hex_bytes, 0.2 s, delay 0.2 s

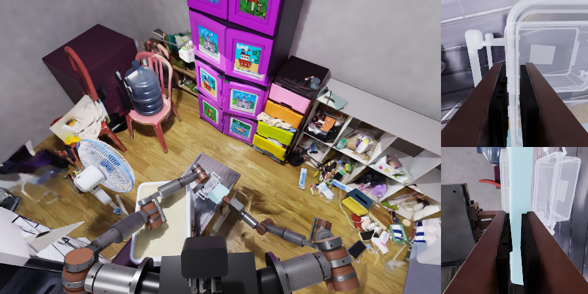R 23 1430 549, -70 16 70, 11 99 -12, 6. L -123 1431 626, 4 100 4, 69 -6 72, 7. Camera 1548, 0 84 54, 100 0 0

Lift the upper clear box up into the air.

800800800800800800FFF80C8237D47F4802801FFF
